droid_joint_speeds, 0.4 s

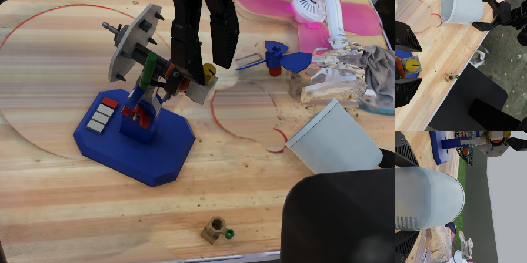R joints 30 -24 -16 -89 -32 -24 54, 379 -313 50, 79 61 -7, 61 -79 -4, 95. L joints 74 163 75 -67 41 -7 -91, 432 -13 268, -36 -24 -90, -58 82 2, 43. Camera 4 201 850, 48 -26 -84, -16 -96 21

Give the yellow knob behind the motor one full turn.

[0.00, 0.00, 0.00, 0.00, 0.00, 0.00, 0.00, 0.22, -0.34, -0.47, -0.06, -0.97, 0.39, 1.38, 0.83, 0.59]
